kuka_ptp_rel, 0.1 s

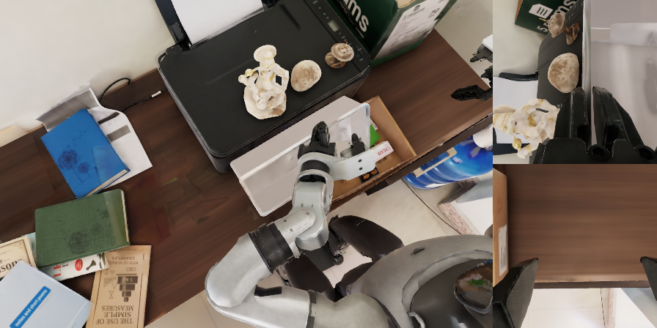R joints -83 -94 74 23 68 66 34, 280 -374 173, 37 -4 -93, 11 -99 8, 81. L joints -82 66 -62 -43 -36 49 -4, 313 3 237, 68 -61 -41, -55 -6 -83, 6. Camera 165 225 763, 26 -11 -96, -42 -91 -1

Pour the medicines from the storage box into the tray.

R: GRIP(81.4)
L: PTP_REL {A1 0.37, A2 2.21, A3 0.05, A4 0.90, A5 -0.95, A6 -2.85, A7 -1.88}
L: GRIP(0.0)
